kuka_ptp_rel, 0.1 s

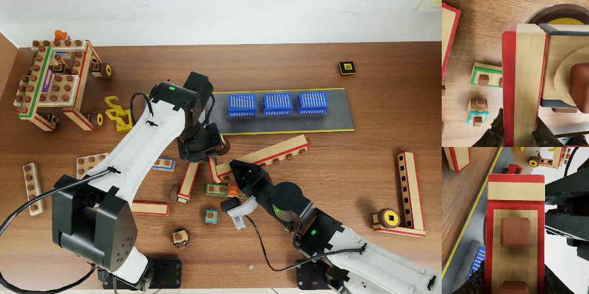R joints 48 66 19 28 6 -96, 246 6 158, 70 63 -33, 15 32 93, 31. L joints -23 104 85 -72 20 -37, 283 69 134, -15 -31 -94, 27 -93 27, 15. Camera 60 36 785, 36 1 -93, 0 -100 -1

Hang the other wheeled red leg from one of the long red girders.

R: GRIP(0.0)
L: PTP_REL {A1 -0.06, A2 -0.11, A3 -0.20, A4 0.14, A5 -0.05, A6 -0.05}
L: GRIP(0.0)
